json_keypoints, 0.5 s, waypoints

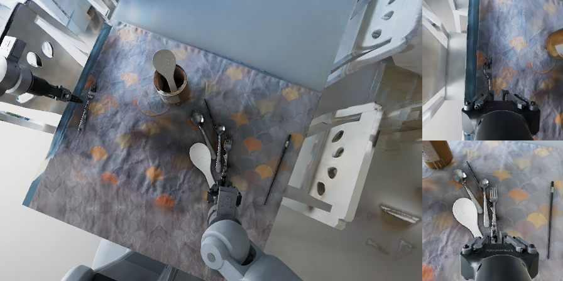R 417 -159 54, 41 10 -90, 24 -97 0, 20. L 483 350 73, 10 -29 -95, 5 -95 30, 18. Camera 419 -117 893, 12 5 -99, 36 -93 0
{"right": {"points": [367.8, -171.7, 162.3, 412.6, -140.1, 53.7, 422.1, -178.6, 53.7]}, "left": {"points": [470.2, 384.8, 187.1, 483.6, 331.7, 78.7, 481.7, 367.4, 67.4]}}

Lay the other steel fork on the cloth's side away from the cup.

{"right": {"points": [371.7, -170.3, 150.3, 416.2, -138.3, 41.7, 426.0, -177.4, 41.7]}, "left": {"points": [467.9, 385.5, 189.3, 481.4, 332.1, 81.0, 479.6, 368.6, 69.6]}}
